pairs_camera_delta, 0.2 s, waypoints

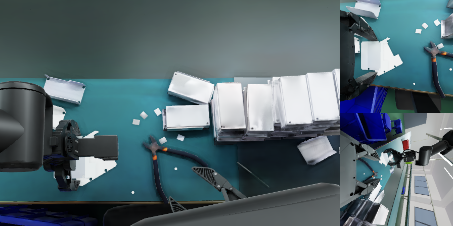R 29 138 705, -76 -53 38, 62 -76 17, 69. L -223 109 847, 0 22 97, 5 97 -22, 108. Camera 836, 0 -22 -97

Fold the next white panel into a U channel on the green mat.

R: position x=+0 y=+0 z=+0 rotation rx=-0.1 ry=+0.1 rz=+0.0 grip=+1 | L: position x=+0 y=+0 z=-2 rotation rx=+0.1 ry=+0.1 rz=+0.0 grip=-5
